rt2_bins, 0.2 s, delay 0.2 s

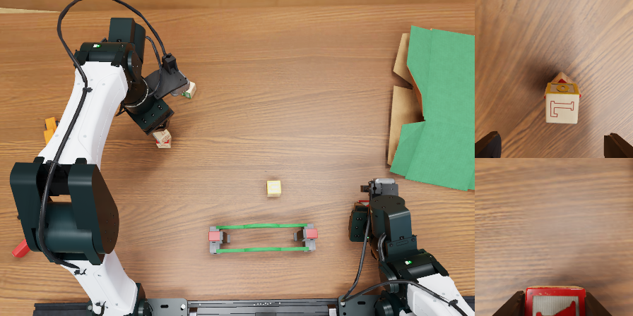R 214 -230 25, 63 -2 -78, -4 -100 0, 29. L 396 216 126, 11 -8 -99, -77 -64 -3, 59. Camera 37 37 882, 33 1 -94, -2 -100 -1

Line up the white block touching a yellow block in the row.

0 128 128 128 128 128 128 223 128 128 123 128 128 129 103
